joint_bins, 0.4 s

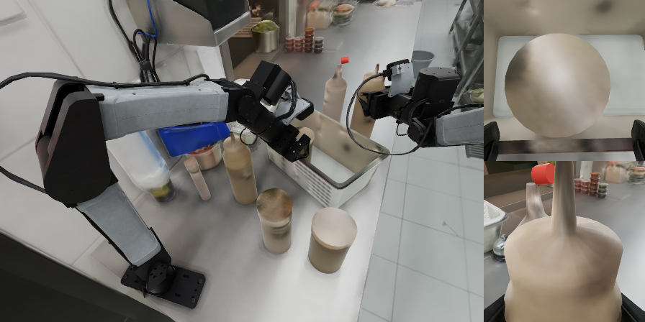R joints 13 120 75 36 -17 -3, 571 -125 168, 85 50 -17, 51 -86 0, 62. L joints -32 95 72 -32 5 6, 357 67 145, 44 -39 -81, -64 -76 2, 96. Camera -80 4 549, 63 31 -71, 29 -95 -15

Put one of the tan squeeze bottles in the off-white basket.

128 112 137 128 127 128 57 131 129 133 122 138 134 253
